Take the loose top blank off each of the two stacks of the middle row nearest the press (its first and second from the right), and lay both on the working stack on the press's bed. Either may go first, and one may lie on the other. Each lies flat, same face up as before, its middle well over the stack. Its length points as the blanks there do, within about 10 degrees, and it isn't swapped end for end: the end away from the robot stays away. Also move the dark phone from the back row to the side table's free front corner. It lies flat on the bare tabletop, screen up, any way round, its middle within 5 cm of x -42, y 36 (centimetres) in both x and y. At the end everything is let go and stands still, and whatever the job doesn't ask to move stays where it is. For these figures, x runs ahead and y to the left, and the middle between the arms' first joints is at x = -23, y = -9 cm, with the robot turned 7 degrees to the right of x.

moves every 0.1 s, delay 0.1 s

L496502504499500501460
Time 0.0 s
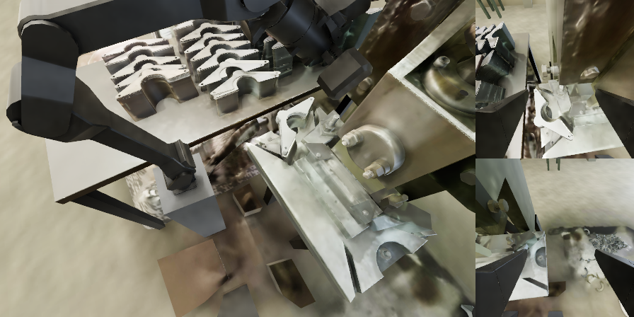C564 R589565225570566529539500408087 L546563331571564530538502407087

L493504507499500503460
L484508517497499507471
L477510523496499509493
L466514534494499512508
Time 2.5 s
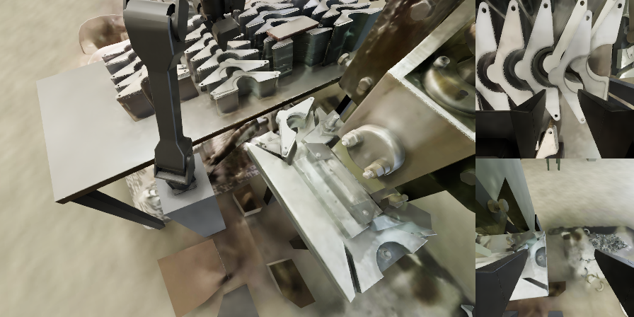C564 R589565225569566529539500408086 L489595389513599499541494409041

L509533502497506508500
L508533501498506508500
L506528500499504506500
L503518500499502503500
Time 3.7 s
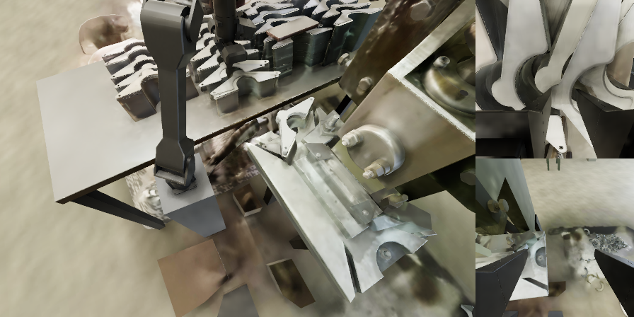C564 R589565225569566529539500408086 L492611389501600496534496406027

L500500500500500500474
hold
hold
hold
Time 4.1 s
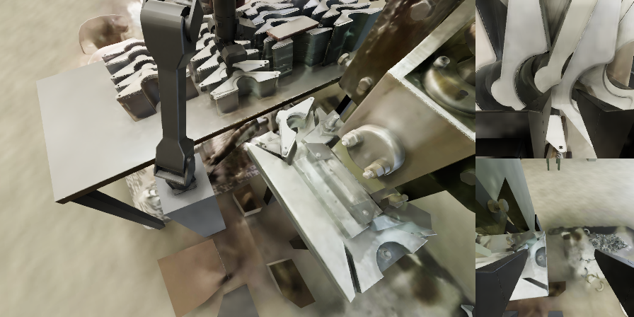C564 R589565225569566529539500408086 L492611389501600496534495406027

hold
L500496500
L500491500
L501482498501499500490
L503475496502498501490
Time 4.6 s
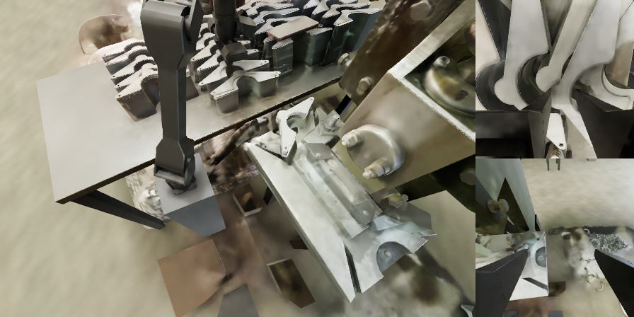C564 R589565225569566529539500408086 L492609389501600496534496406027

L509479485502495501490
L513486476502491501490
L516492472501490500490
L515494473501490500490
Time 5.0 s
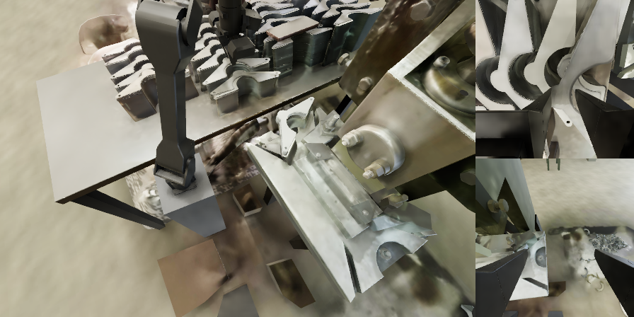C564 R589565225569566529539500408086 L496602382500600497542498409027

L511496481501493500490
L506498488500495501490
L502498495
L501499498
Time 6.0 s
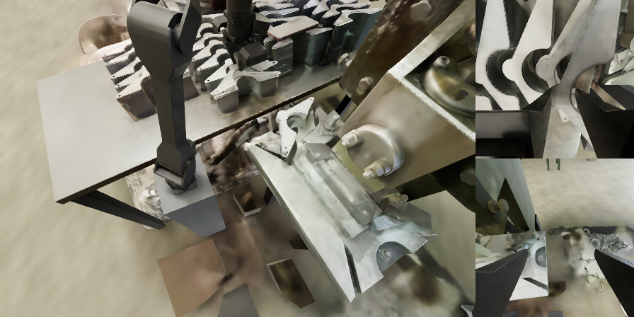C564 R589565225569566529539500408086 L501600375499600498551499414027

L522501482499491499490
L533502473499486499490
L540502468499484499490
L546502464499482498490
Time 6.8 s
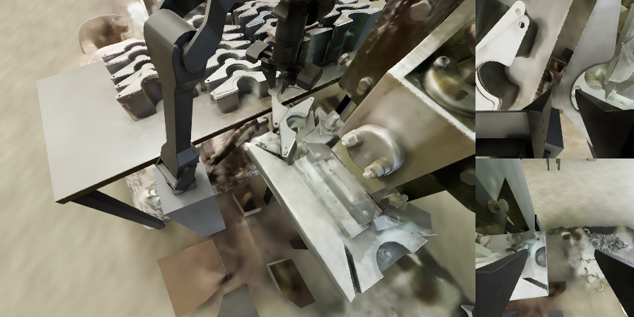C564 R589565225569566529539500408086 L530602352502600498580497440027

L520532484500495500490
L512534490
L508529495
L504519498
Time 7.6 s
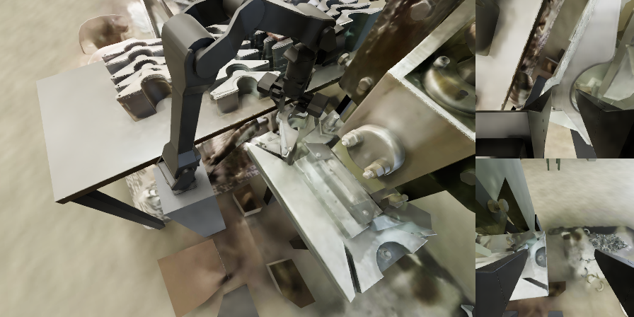C564 R589565225569566529539500408086 L538618346503600498584496445027

L500499500500500499516
L500499500500500500516
hold
hold
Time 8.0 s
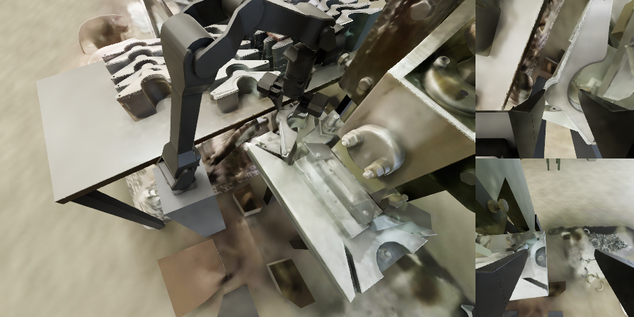C564 R589565225569566529539500408086 L538618346504600498584496445042

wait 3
L500495500
L500489500
L495476505501502499500
L489467510501505499500
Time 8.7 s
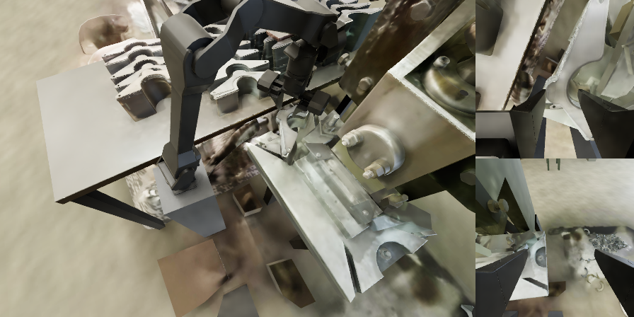C564 R589565225569566529539500408086 L537615346503600498584496445041

L477462523502511499500
L467462531502516498500
L457472539503520498500
L454482543503523497500
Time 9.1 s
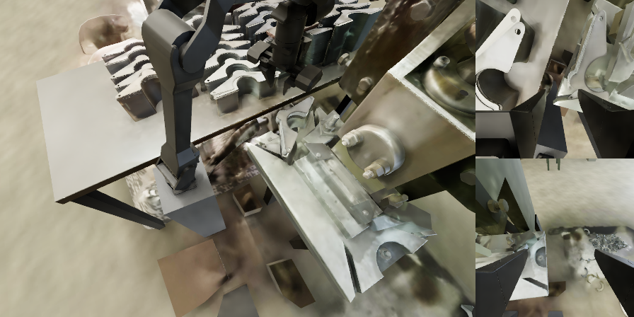C564 R589565225569566529539500408086 L527601356505600499573496432041

L454491544503525497500
L454495542503524496500
L462497535502520497500
L469498529501517497500
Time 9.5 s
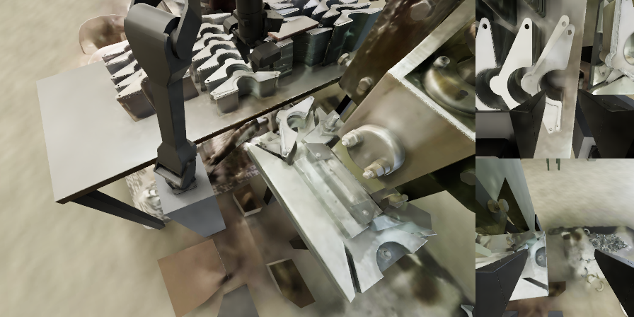C564 R589565225569566529539500408086 L508598373510599500547495412041

L481499519501511498500
L488499512501507499500
L495499505501503500500
L499499502
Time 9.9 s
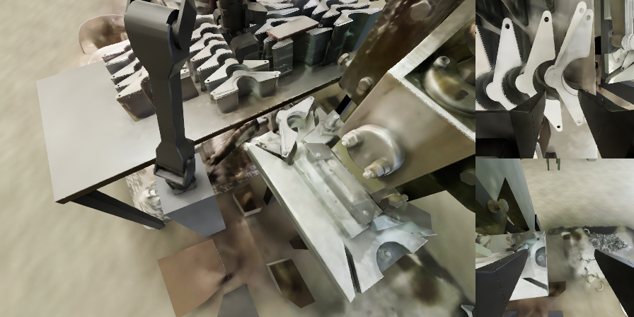C564 R589565225569566529539500408086 L501597380513599499534495406041

hold
hold
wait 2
L500504499499498501500
L500509499498497502500
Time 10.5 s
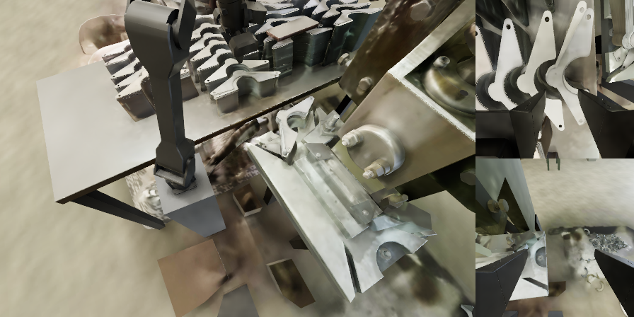C564 R589565225569566529539500408086 L500597380513599499534495406041

L500521500496493504500
L501530500494490506500
L501530499494491506500
L500525499496493505500
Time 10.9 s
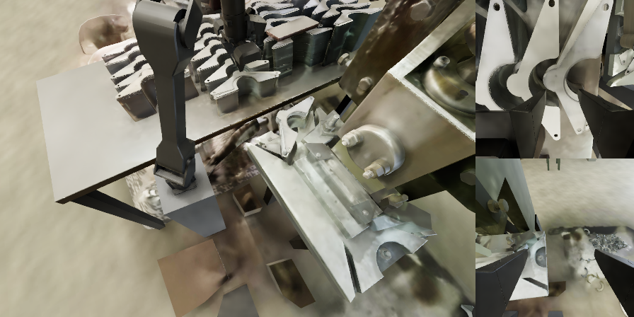C564 R589565225569566529539500408086 L501606380507600494544491410041

L500517500498497502500
L500511501
L501505500
L500502500
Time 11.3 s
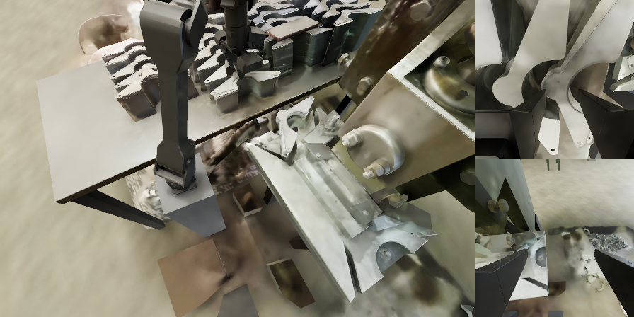C564 R589565225569566529539500408086 L501612380504600491548490413041

L500500500500500500460
L500500500500500500460
L500501500500500500472
L500501500500500500474
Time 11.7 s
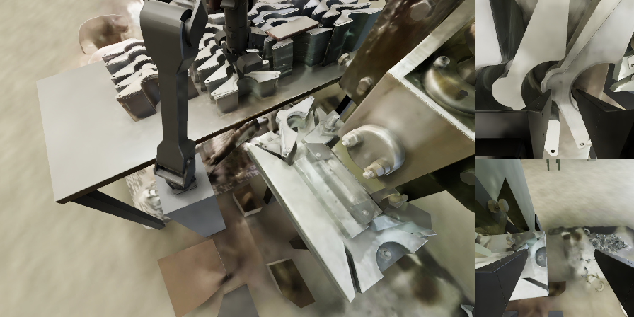C564 R589565225569566529539500408086 L501612380504600491548490413027

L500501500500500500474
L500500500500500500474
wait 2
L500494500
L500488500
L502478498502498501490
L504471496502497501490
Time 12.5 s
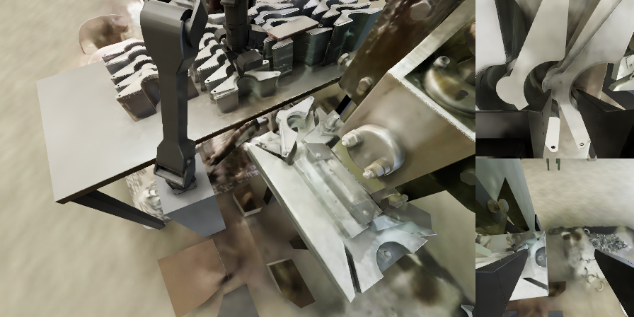C564 R589565225569566529539500408086 L501610380504600492548491413027

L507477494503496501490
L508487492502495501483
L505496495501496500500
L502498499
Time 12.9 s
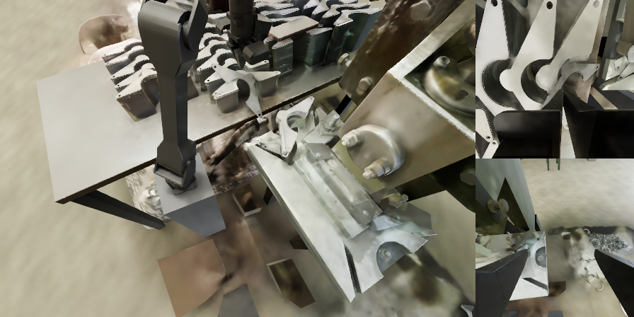C564 R589565225569566529539500408086 L504603377503600494553494415000

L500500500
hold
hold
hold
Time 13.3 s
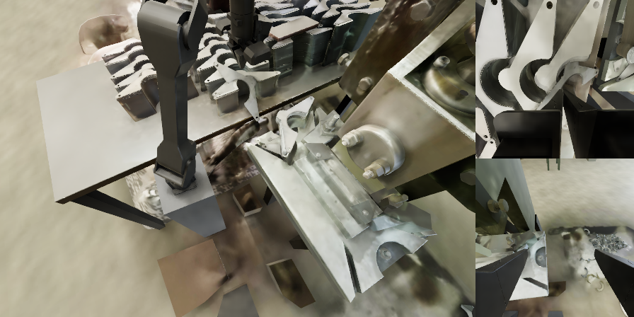C564 R589565225569566529539500408086 L504603377503600494554494416000

hold
L501499499499504501531
L501500498499508502531
L502502495498518504524
L504502493498526505500
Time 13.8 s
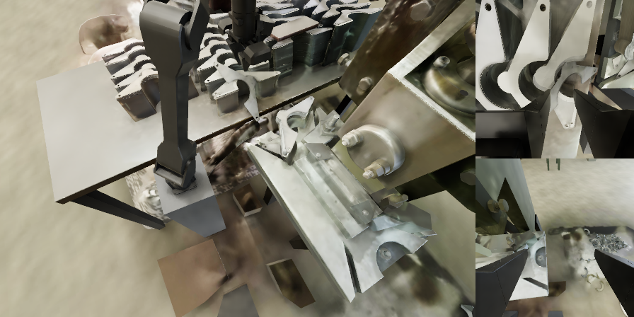C564 R589565225569566529539500408086 L504602376501600493547493412031

L504502492498531506500
L504502492498532507500
L504502492499532508500
L505502492500533508500
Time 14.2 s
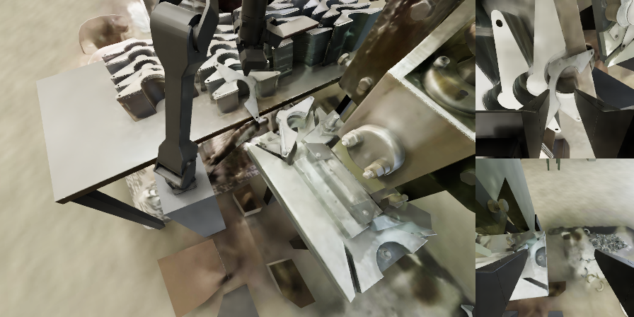C564 R589565225569566529539500408086 L506603373490599492507493401032

L505503493501533507500
L505504493501532507500
L504506493502532507500
L505507492503533507500
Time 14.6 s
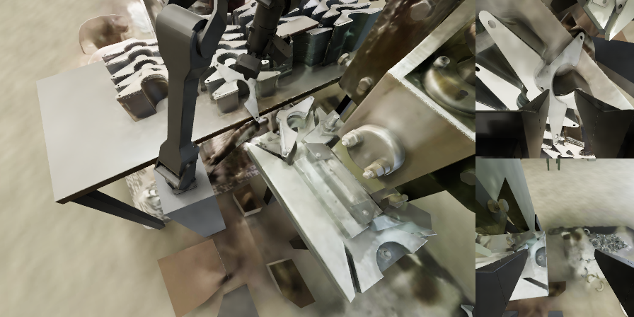C564 R589565225569566529539500408086 L508604370478598500463492407032

L505508493504533506500
L505508493505532506500
L505509493506532505500
L505510493506533505500
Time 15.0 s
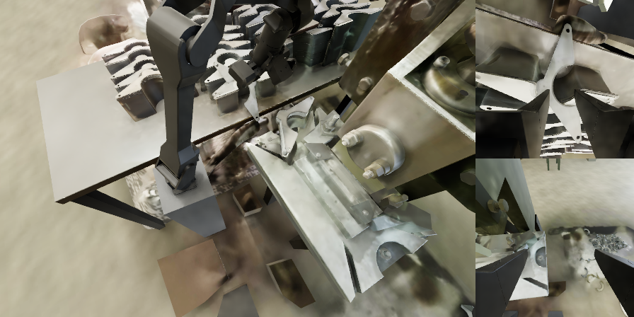C564 R589565225569566529539500408086 L510607368474595516426492433032

L506509494506531504500
L505509494506529503500
L504506496504521502500
L502504497503514501500
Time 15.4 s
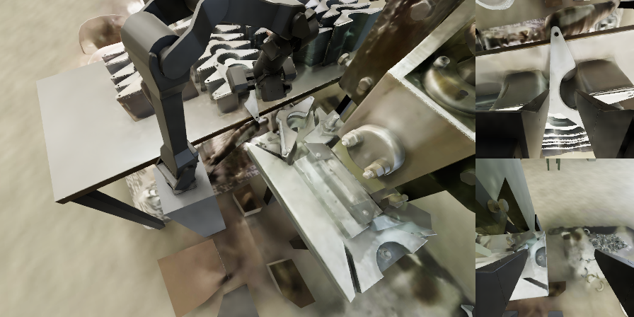C564 R589565225569566529539500408086 L513611365481592533406492468032

L501501499502506500500
hold
hold
hold
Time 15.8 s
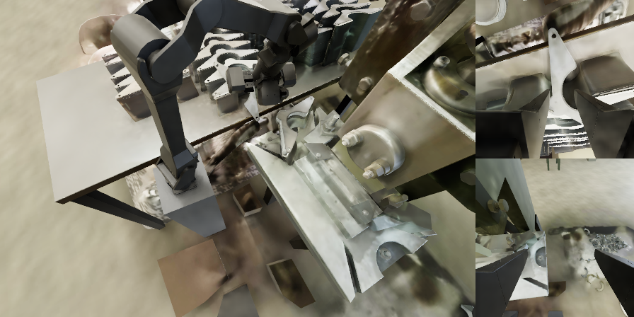C564 R589565225569566529539500408086 L513612365483592536403492476032

hold
L499504501
L499508503
L497514506
L495520508501500501500
L496518507
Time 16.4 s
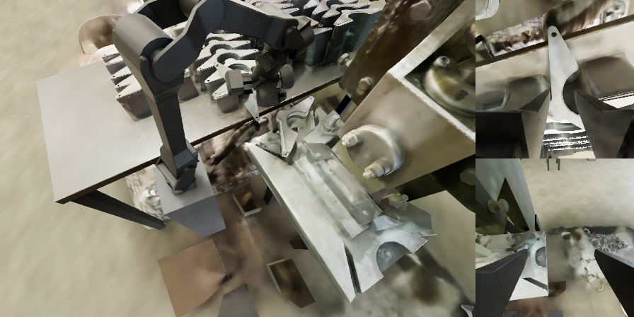C564 R589565225569566529539500408086 L512615366483591537403492476032

L497514505
L498509503
L498508503
L499505501
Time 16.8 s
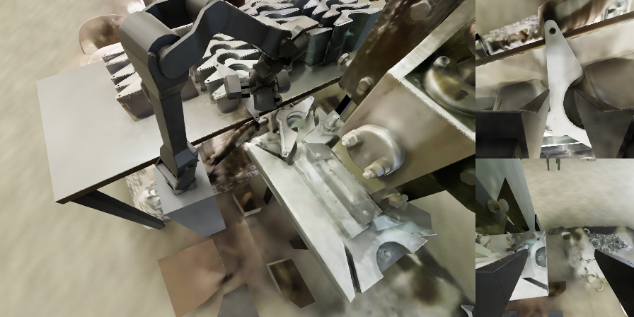C564 R589565225569566529539500408086 L511620368483591538403492476032

L500502500
L499501500500500500469
L500500500500500500469
L500500500500500500481
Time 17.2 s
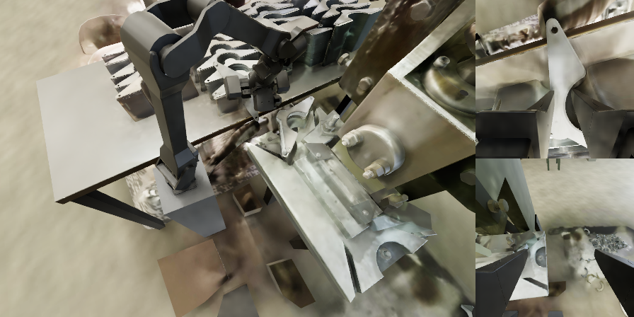C564 R589565225569566529539500408086 L511621368483591538403492476019

L500500500500500500483
L500500500500500500483
L500500500500500500483
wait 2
L500496497
L500492494499500500490
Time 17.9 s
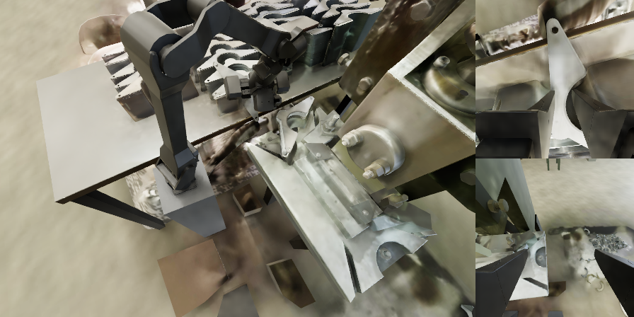C564 R589565225569566529539500408086 L511621368483591538403492476018

L502486491496499499490
L503481490494498498490
L504477492488496496490
L505475494483494495490
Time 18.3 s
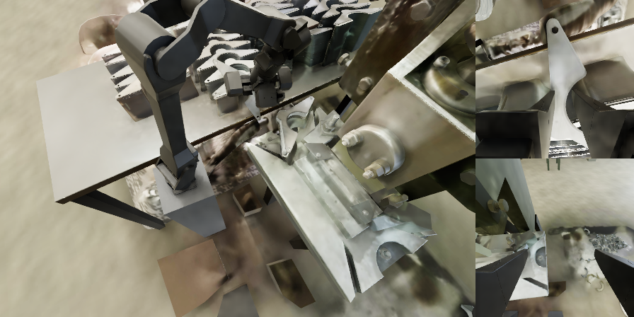C564 R589565225569566529539500408086 L512615365484594531404491475018

L505477498482492494490
L505481498482491494490
L505485499483489494490
L505485499483488493490
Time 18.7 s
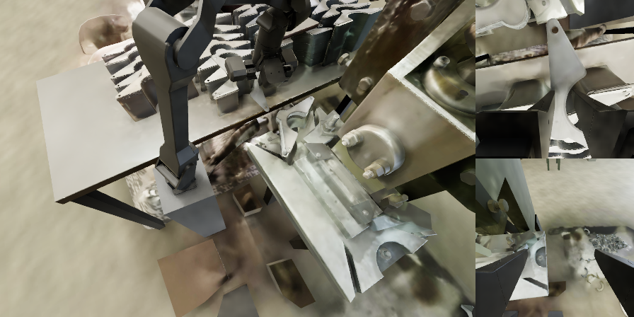C564 R589565225569566529539500408086 L514607364489599506406492466018

L504490499487490494490
L504492500491493496490
L502496501496496498490
L501499502
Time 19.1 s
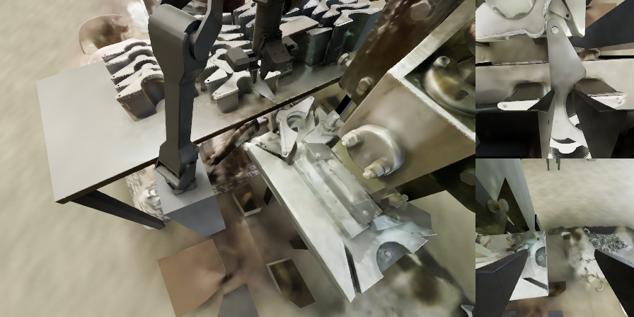C564 R589565225569566529539500408086 L515603364497599489411492456018

hold
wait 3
L501500500499496500490
L503499499499491500490
L505499500499481499490
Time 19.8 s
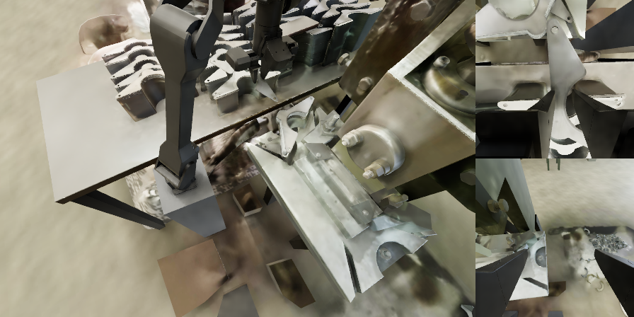C564 R589565225569566529539500408086 L516603365497599488413492452018

L507499501499474499490
L509499501498469499490
L510499501499468499490
L511499500499467498490
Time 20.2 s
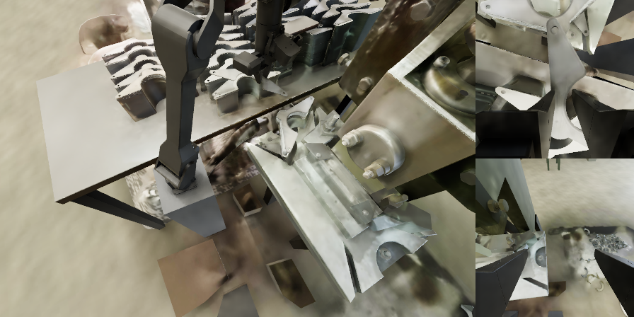C564 R589565225569566529539500408086 L518603364502599486436491424018

L511500500499467498490
L515500497499468497490
L518502495499468497490
L523503492500468496490
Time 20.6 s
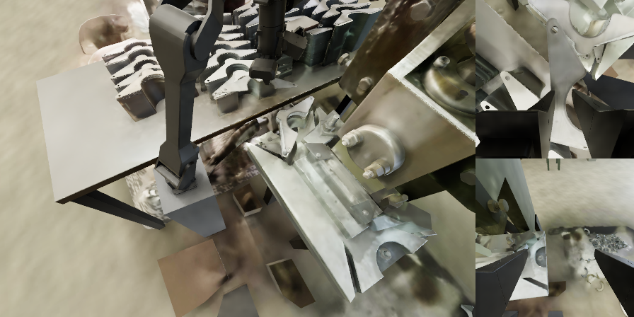C564 R589565225569566529539500408086 L523603363510599489476492403018

L526504490500468495490
L528505489501468495490
L527506488502467495490
L528514485503470495490
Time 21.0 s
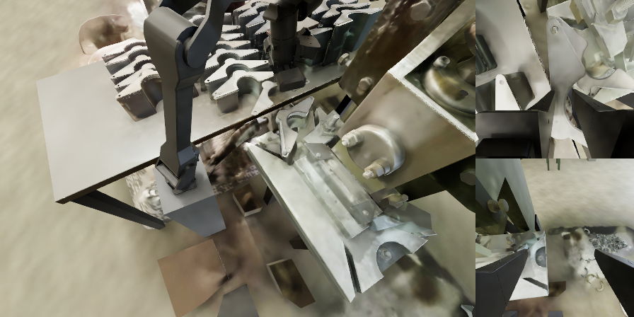C564 R589565225569566529539500408086 L534605359520598497520493402018

L528521481502473496490
L521524482502482497490
L514524485501489498490
L506518493501496498490
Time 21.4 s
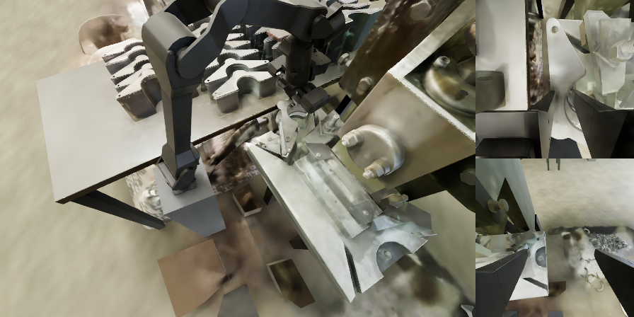C564 R589565225569566529539500408086 L544613351523597508550495413018

L503513497
L500506500
hold
L500500500500500500518
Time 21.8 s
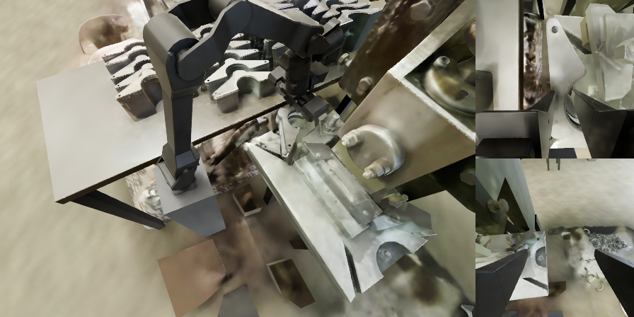C564 R589565225569566529539500408086 L545618350524597509552495415018

L500500500500500500518
L500500500500500500517
hold
hold
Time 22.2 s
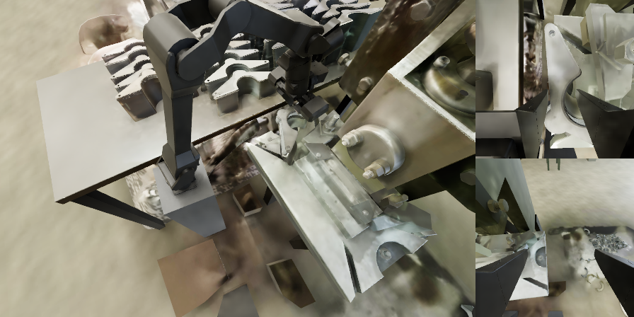C564 R589565225569566529539500408086 L545618350524597509552495415035

hold
hold
L500495500
L500490500
L497480506
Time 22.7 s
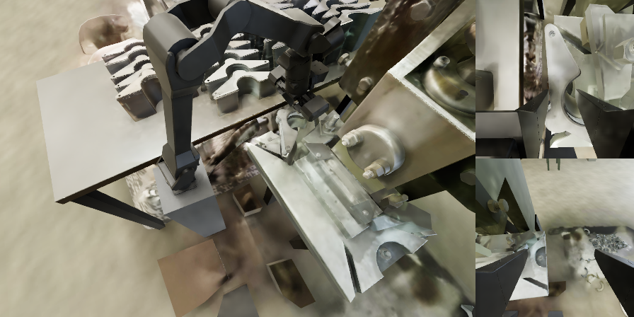C564 R589565225569566529539500408086 L545617350524597509552495415034

L494473511501499498500
L486467522503499496500
L481465531504499494500
L480465544504499492500
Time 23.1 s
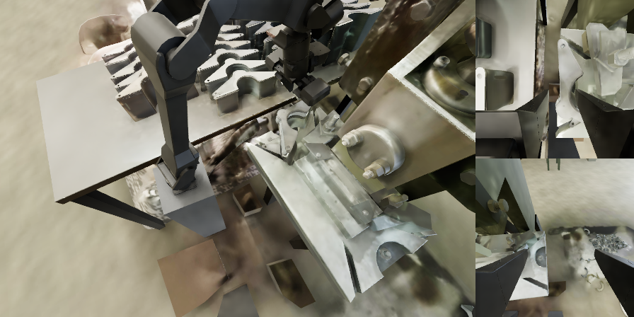C564 R589565225569566529539500408086 L541606356527595511552495415034

L482466551505498490500
L487474558506498489540
L492481563507498488540
L496486566507498487537
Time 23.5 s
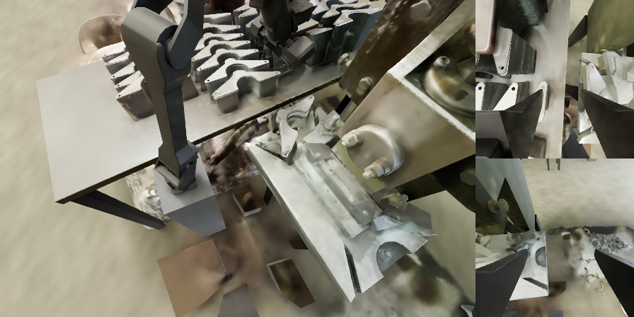C564 R589565225569566529539500408086 L535594378540590519554494416060

L497488567507498487516
L498489561506498488505
L498491555506499489500
L505494543504499493500
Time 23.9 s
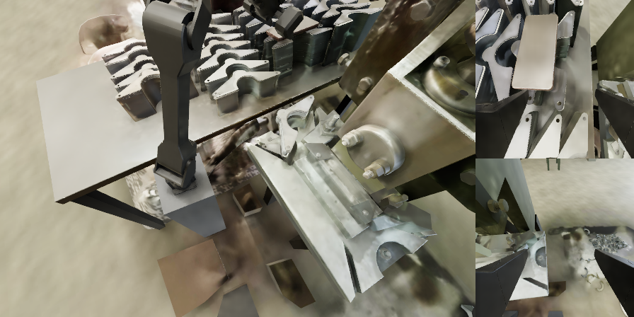C564 R589565225569566529539500408086 L533590403554579528556491417087

L511496535503499496500
L513497522
L509500513
L505500505
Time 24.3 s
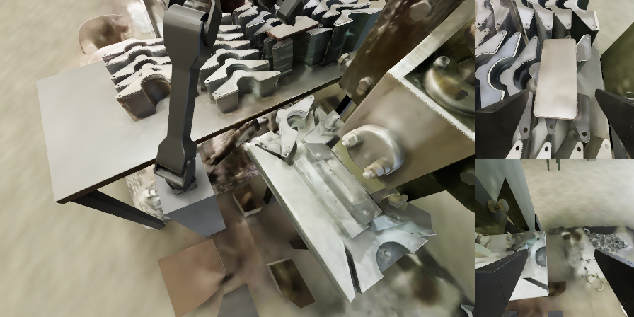C564 R589565225569566529539500408086 L537589416558575531556492417087

L502500502
hold
hold
hold
